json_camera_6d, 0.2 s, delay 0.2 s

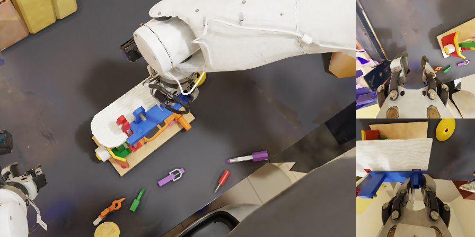R -1 -46 816, 1 31 95, 78 -60 18, 26. L -317 115 823, -12 -24 96, 97 -24 6, 30. Camera 1001, 0 -27 -96
{"right": {"position": [-0.001, -0.046, 0.816], "rotation": [-0.623, -0.742, 0.249, 0.782, -0.595, 0.184], "gripper": 0.026}, "left": {"position": [-0.317, 0.115, 0.823], "rotation": [-0.216, -0.941, -0.261, 0.969, -0.239, 0.060], "gripper": 0.030}}

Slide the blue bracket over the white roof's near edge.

{"right": {"position": [-0.003, -0.049, 0.818], "rotation": [-0.624, -0.741, 0.249, 0.782, -0.596, 0.183], "gripper": 0.000}, "left": {"position": [-0.317, 0.115, 0.823], "rotation": [-0.216, -0.941, -0.261, 0.969, -0.239, 0.060], "gripper": 0.031}}
